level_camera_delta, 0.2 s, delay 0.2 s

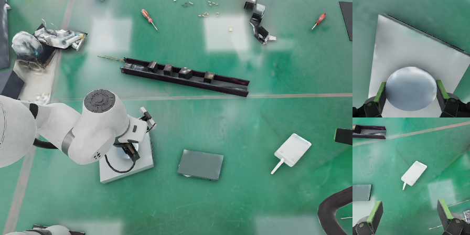R 388 457 173, 9 89 45, 99 -2 -15, 90. L -174 795 259, 0 100 0, 60 0 -80, 80. Camera 851, 0 90 43, 100 0 0

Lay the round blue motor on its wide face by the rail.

R483509510494502514500 L501478500500500499460
